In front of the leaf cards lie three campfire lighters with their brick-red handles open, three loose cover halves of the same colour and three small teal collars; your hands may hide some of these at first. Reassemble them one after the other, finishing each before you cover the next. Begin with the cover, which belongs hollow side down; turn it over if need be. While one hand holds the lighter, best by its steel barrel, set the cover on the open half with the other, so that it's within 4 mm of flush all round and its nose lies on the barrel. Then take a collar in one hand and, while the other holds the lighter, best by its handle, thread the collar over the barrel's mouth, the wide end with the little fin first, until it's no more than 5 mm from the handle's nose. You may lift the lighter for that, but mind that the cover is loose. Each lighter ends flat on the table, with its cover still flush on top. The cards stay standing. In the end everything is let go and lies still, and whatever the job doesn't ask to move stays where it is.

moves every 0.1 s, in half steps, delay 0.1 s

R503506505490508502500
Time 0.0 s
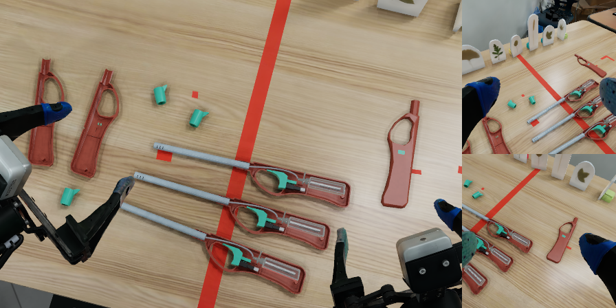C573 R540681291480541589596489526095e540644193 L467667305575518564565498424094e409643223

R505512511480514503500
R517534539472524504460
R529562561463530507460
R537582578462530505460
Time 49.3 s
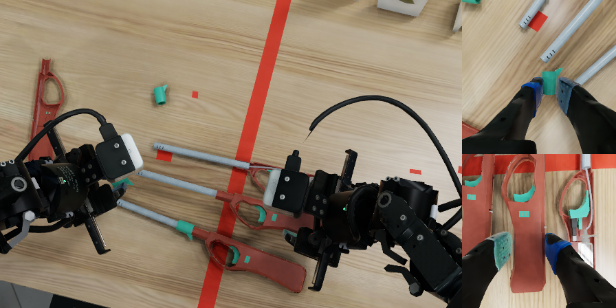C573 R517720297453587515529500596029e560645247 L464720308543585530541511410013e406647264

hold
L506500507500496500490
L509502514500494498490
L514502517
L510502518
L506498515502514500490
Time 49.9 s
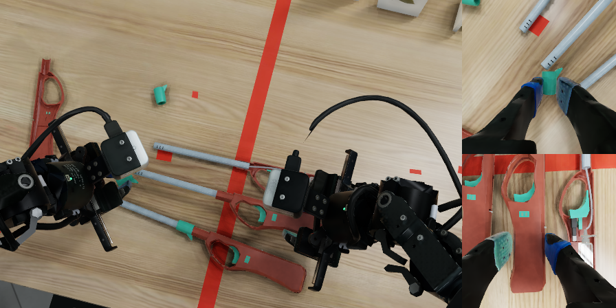C573 R517720297453587515529500596029e560645247 L466721310543585530543510410013e408648265

L498498511502528501490
L496498511502534501490
L494498510502534501490
L499498506502534500490
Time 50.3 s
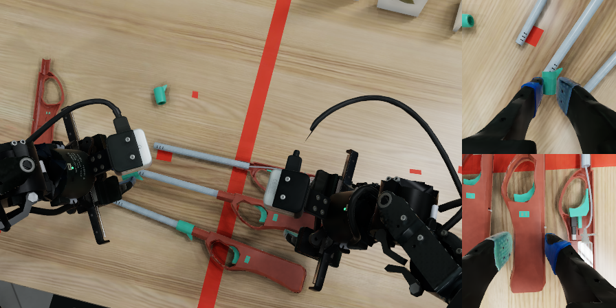C573 R517720297453587515529499596029e560645247 L468721311549585520522510403013e409647269

L503498505502534500490
L503500503502536500490
L503498503502536500490
L506498501500534500490
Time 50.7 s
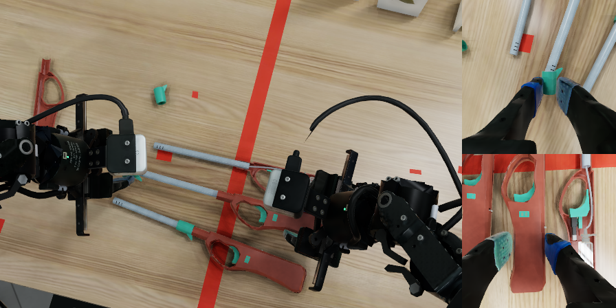C573 R517720297453587514529500596029e560645247 L468721311553585508497512401013e411646273

L510498500500532500490
L508498500500518500490
Le501490514
Le498492511
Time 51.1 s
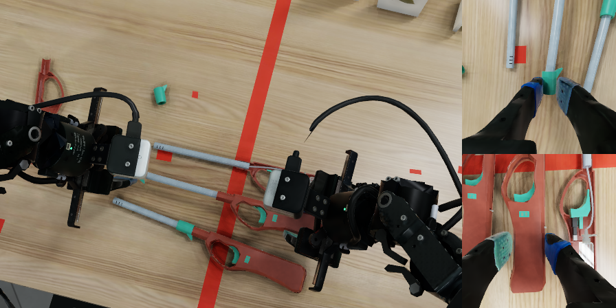C573 R517720297453587514528500596029e560645247 L470721310553585500482511402013e412646276

L497500503
L495500503
L495498503
L497498503
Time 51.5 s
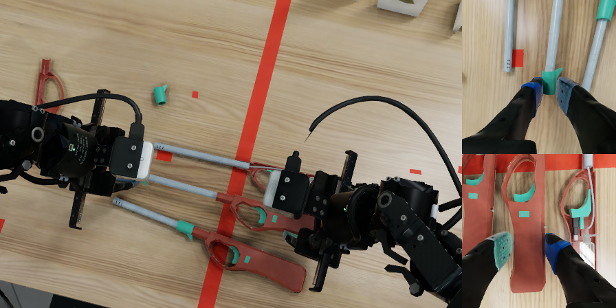C573 R517720297453587514528500596029e560645247 L470721310553585499482511402013e413645277

hold
hold
hold
L510498498500506498490
L519496495500512498490
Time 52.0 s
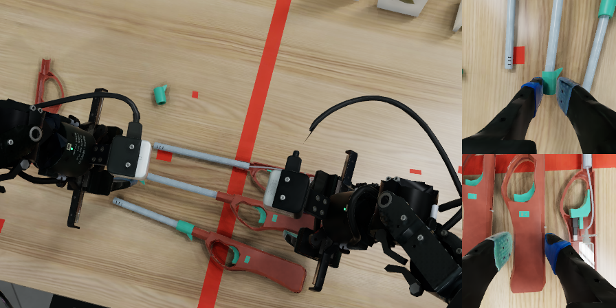C573 R517720297453587514529500596029e560645247 L470721310554584500482511402013e413645278

L532494495500512498490
L545494490498512499490
L556494485496508499490
L562494484494504499490
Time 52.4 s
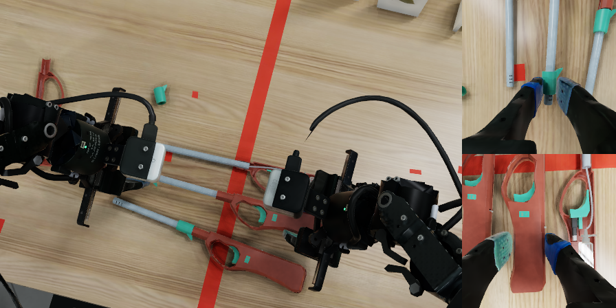C573 R517720297453587514529500596029e560645247 L476720309553585495475510404013e416646279

L565494481493504497490
L566494483496502499490
L557496487496502501490
L553496488496502499490e532506515
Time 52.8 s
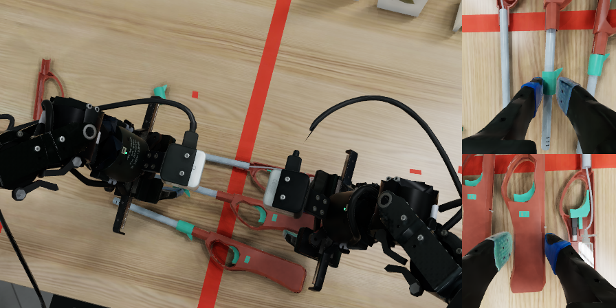C573 R517720297453587514529500596029e560645247 L486720306552585492474506404013e421649280

L541496492e524502513
L528500496
L520500497
L516500498500498500490
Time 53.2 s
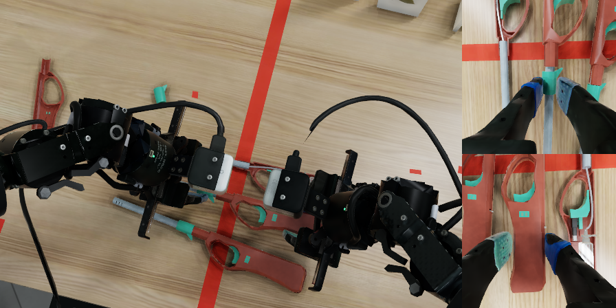C573 R517720297453587514529500596029e560645247 L492720304552585489473504404013e425650282

L512498499
L508498498
L506498499
L506498499
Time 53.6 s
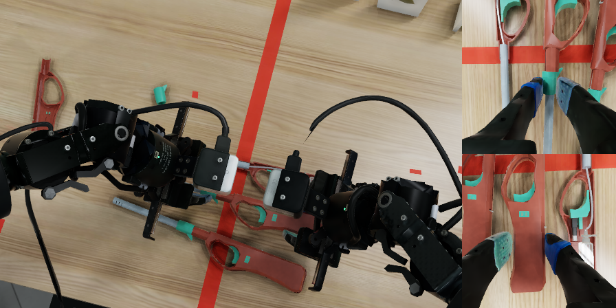C573 R517720297453587514529500596029e560645247 L493720304552585490474504404013e426650282

L504500499
L504500499
L504498499
L506498501
L504498501
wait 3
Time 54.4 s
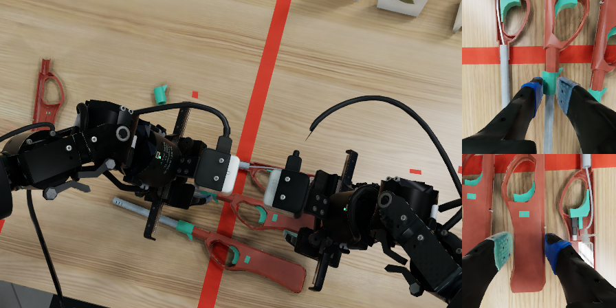C573 R517720297453587515529500596029e560645247 L493720304551585490474504404013e426650282

L502500500498500500514
L502500500498500500513
L501500498500500498510
L494502501
L494502499
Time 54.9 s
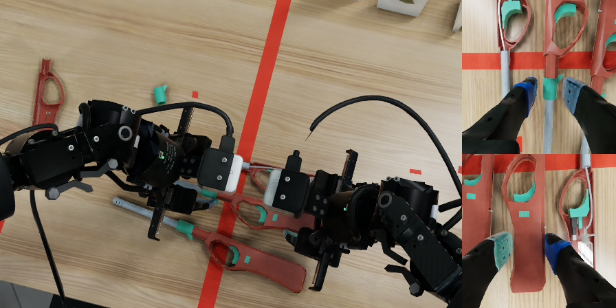C573 R517720297453587515529500596029e560645247 L495719304553584489474504403025e426650282

L494502501
L492498502
L492492500
R500510498 L496482499
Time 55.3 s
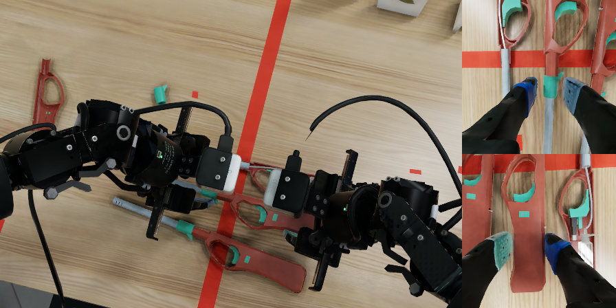C573 R517720297453587515529500596029e560645247 L493719304553584490475504403025e426650282

R497520497501500498490 L500472498
R497526495 L498476499498490500500
R494526493 L494484501499480502500
R499520494 L481482506497460505500
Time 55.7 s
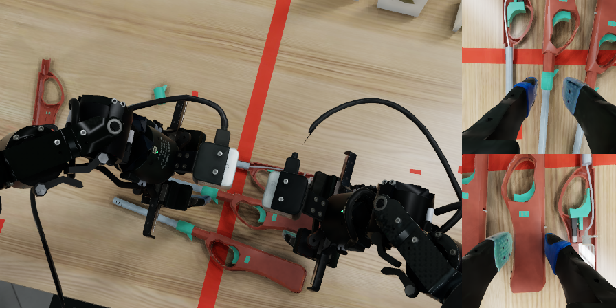C573 R517724297454587516529498596029e559646248 L493714305553585493481504402025e422649281

R500516498 L468480505493448506500
R498508499 L447480512495442503519
R497504497e494508493 L436482515495440503519
R497502497500500500514e496508491 L414490520494440508510
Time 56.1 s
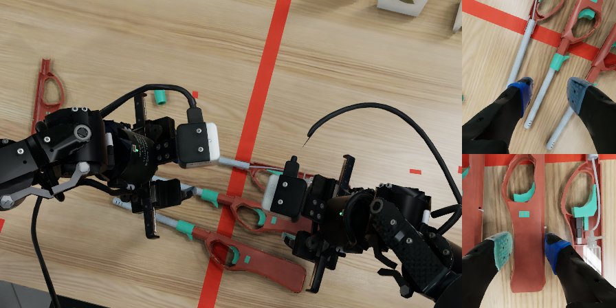C573 R517725297454587516529498596029e558647248 L483711308549587511522500403042e414648275

R497502497500502500510 L411490523493440506500
R498502499500500500507 L402496527493440506500
L397500526493440506500
R500494502 L396506528496438507500
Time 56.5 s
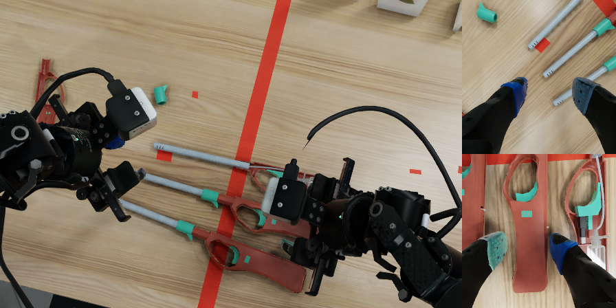C573 R517726296454587516530499595039e558647247 L464710314537589525561496421043e406643269

R500486502 L398510528496438507500
R500476502 L405516524493438506500
R505468503 L407520524494438508500
R511458504 L426524519494440508500
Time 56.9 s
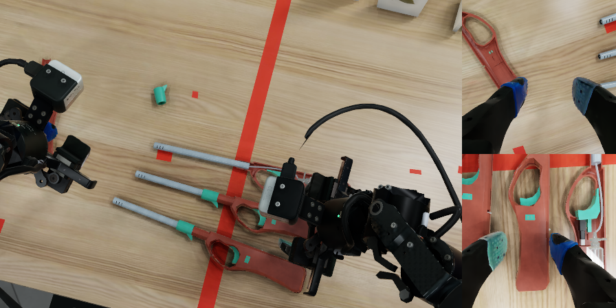C573 R516722296454587515529499596039e559646246 L445712319521592534589496455043e402641266

R516452500 L443528513493440506500
R519452502 L468526505495450503500
R518456500 L484524500495462503500
R513468501 L494516501496476501500e519526492
